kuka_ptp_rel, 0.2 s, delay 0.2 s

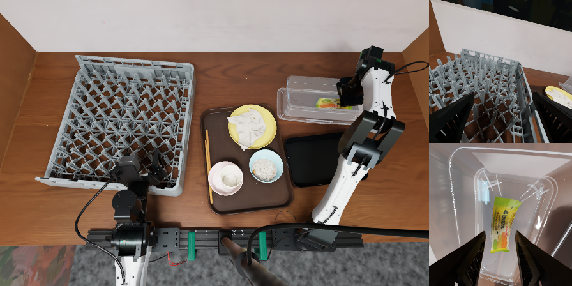R joints -21 144 130 -66 3 66, 493 -451 66, 16 -10 -98, -99 -5 -16, 45. L joints 0 2 2 -9 0 -12, 241 252 180, 99 2 -15, 5 -98 21, 91. Camera 10 45 900, 35 -1 -94, -1 -100 1

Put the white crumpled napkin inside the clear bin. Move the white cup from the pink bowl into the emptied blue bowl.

R: PTP_REL {A1 0.77, A2 -3.15, A3 0.44, A4 -1.35, A5 0.17, A6 -1.94}
R: GRIP(45.6)
